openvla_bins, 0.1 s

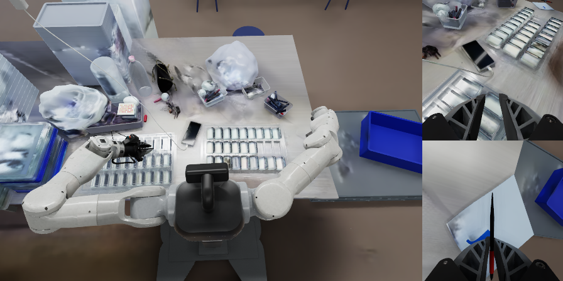R 611 -13 1319, 31 35 89, 91 -38 -17, 5. L -302 38 1141, 64 -1 77, 56 69 -46, 18. Camera 1232, -2 -46 -89

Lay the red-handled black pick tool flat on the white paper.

130 130 134 128 128 128 0 128 128 128 128 128 128 60
